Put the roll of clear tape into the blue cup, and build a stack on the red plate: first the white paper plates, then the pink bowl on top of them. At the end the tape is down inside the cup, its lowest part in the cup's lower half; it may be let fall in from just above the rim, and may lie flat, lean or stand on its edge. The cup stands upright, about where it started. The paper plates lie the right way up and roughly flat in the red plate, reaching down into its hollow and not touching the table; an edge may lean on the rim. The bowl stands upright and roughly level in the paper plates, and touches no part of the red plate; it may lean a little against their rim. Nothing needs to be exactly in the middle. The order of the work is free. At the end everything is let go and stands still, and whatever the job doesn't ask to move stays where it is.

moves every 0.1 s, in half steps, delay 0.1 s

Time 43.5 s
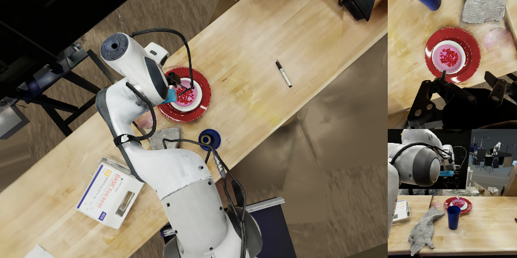C586 R473693304518598502403518486094e510615194

hold
hold
hold
hold
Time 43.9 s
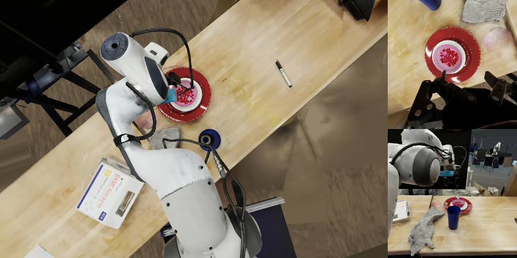C586 R473693305518598502403518486094e509615194

hold
hold
hold
hold
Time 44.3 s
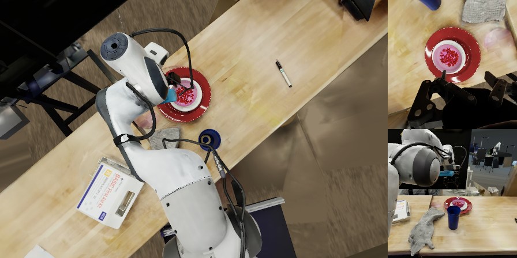C586 R473693305518598502403518486094e509615194

hold
hold
hold
hold
